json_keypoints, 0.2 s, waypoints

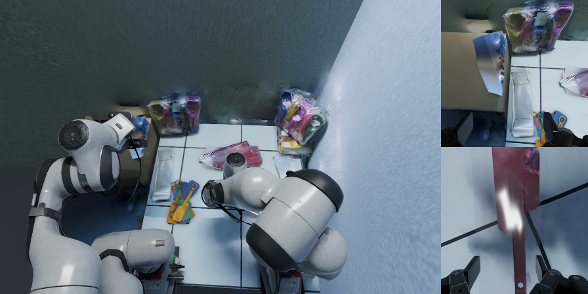R 278 -67 51, -2 1 -100, -90 44 2, 74. L 350 314 404, 49 1 -87, -1 -100 -2, 90. Camera -130 -21 1143, 53 0 -85, -1 -100 -1
{"right": {"points": [279.8, -68.4, 171.3, 320.0, -87.5, 50.4, 235.6, -46.5, 52.3]}, "left": {"points": [291.1, 312.5, 508.7, 349.4, 259.2, 403.1, 350.0, 368.8, 404.9]}}

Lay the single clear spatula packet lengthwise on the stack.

{"right": {"points": [280.3, -70.5, 173.4, 314.9, -87.7, 53.2, 244.6, -53.8, 53.5]}}
